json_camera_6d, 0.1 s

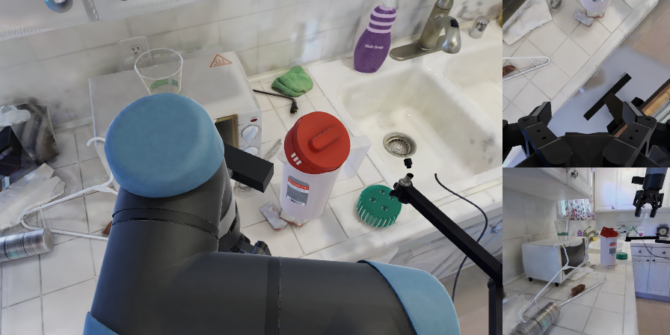R -43 111 514, 6 45 89, 89 38 -25, 85. Camera 812, 0 -58 -81
{"arm": {"position": [-0.043, 0.111, 0.514], "rotation": [0.451, -0.810, 0.375, 0.891, 0.381, -0.249], "gripper": 0.085}}

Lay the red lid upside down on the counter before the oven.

{"arm": {"position": [-0.013, 0.079, 0.554], "rotation": [0.561, -0.825, 0.066, 0.801, 0.521, -0.295], "gripper": 0.085}}
